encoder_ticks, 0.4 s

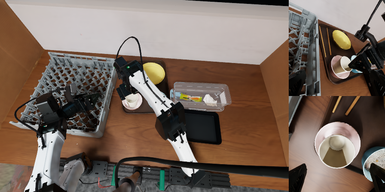R joints 42 137 137 -82 2 8, 375 70 147, 11 7 -99, 54 -84 1, 91. L joints 24 56 32 -9 52 -12, 303 246 229, 81 -48 -34, -22 -79 58, 91. Camera 4 -24 849, 46 3 -89, 8 -100 1
2526,3607,3601,1117,2070,2141,91,2325,2690,2411,1947,2640,1915,91

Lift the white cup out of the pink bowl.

2519,3603,3519,1192,2055,2133,91,2325,2689,2411,1947,2640,1915,91
